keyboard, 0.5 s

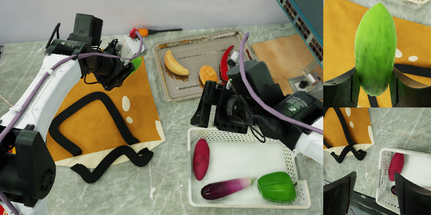R 105 619 287, -40 78 48, 90 44 4, 67. L -139 681 459, 40 81 42, 52 18 -84, 41. Camera 804, -1 89 46, 100 1 0

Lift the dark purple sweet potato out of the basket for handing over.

R> d10 f39 s11 k5 e3 l6 L> a20 f33 w17 k1 e1 j3 x41
